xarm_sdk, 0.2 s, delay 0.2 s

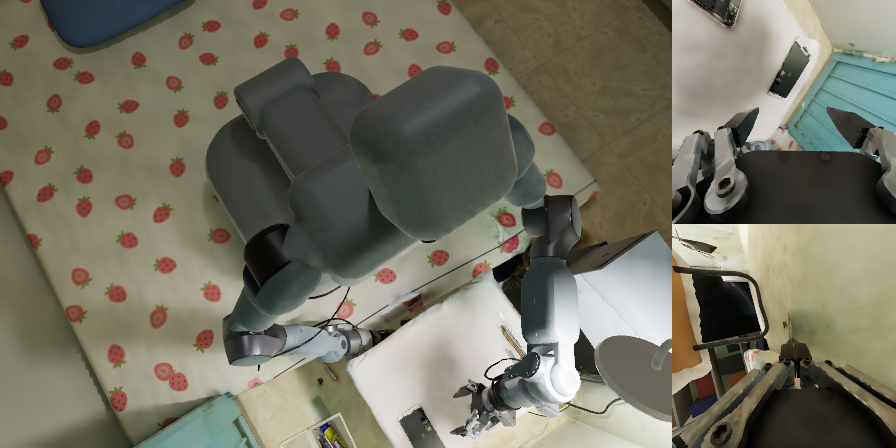R 280 -8 57, 35 79 -51, -21 -46 -86, 2. L 472 -62 382, 7 -61 -79, 51 -66 55, 92. Camera 124 -184 1516, -19 12 -98, 54 84 0
right.set_servo_cartesian([280.0, -8.2, 56.9, -120.5, 0.3, -23.9])
right.set_gripper_position(16)
left.set_servo_cartesian([471.7, -62.1, 382.3, 145.1, 15.1, 27.1])
left.set_gripper_position(769)

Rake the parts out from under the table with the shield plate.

right.set_servo_cartesian([276.3, -12.4, 57.4, -121.3, 0.4, -24.0])
right.set_gripper_position(0)
left.set_servo_cartesian([471.6, -62.2, 382.5, 145.1, 15.1, 27.0])
left.set_gripper_position(774)
